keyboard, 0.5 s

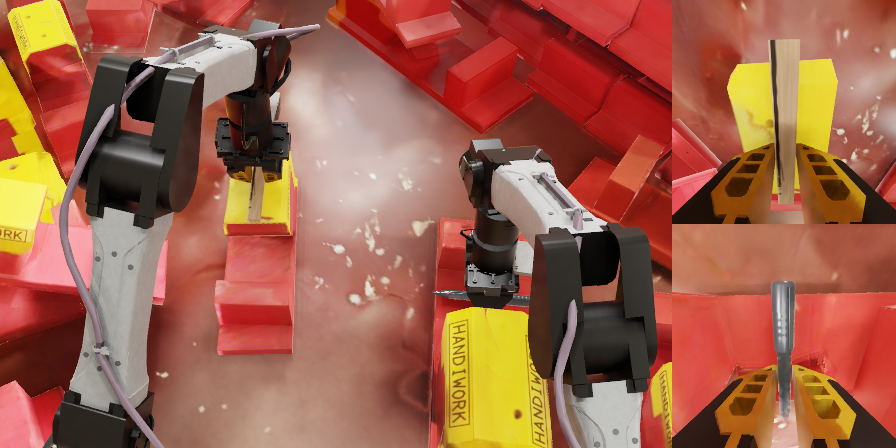R 212 879 505, 8 99 -10, -12 -9 -99, 13. L -112 819 673, 0 100 7, 100 1 -3, 18. Camera 934, 0 81 58, 100 0 0

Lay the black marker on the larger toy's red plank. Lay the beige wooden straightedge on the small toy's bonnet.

R> x5 L> x5
